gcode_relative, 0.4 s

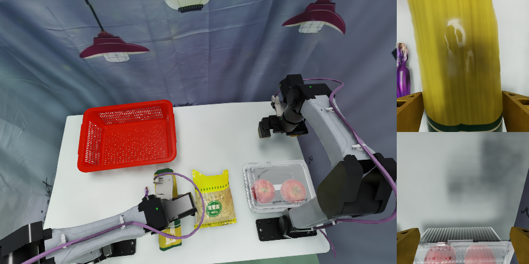R 305 -320 125, 0 0 -100, -4 -100 0, 92. L 123 94 41, 34 3 -94, -1 -100 -3, 77. Camera 32 -19 803, 42 -3 -91, -9 -100 -1

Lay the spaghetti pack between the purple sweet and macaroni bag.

T1 G91 G1 X0.0 Y0.0 Z0.0 A0.0 B0.0 C0.0 S92.1
T2 G91 G1 X6.0 Y0.7 Z-12.3 A0.4 B0.1 C0.0 S36.8
